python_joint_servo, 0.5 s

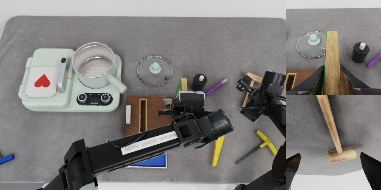R joints -18 98 57 -8 4 -156, 416 -450 56, 54 -30 -79, 63 77 13, 84. L joints -70 128 119 -49 -54 -53, 318 -135 192, 86 0 -51, 0 -100 0, 18. Camera 8 12 849, 44 -2 -90, 1 -100 3
right.servo_j([-0.307, 1.711, 0.990, -0.137, 0.067, -2.731])
right.gripper.move(0.084)
left.servo_j([-1.227, 2.227, 2.073, -0.857, -0.950, -0.921])
left.gripper.move(0.018)

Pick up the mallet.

right.servo_j([-0.296, 1.749, 0.967, 0.020, 0.060, -2.983])
left.gripper.move(0.000)
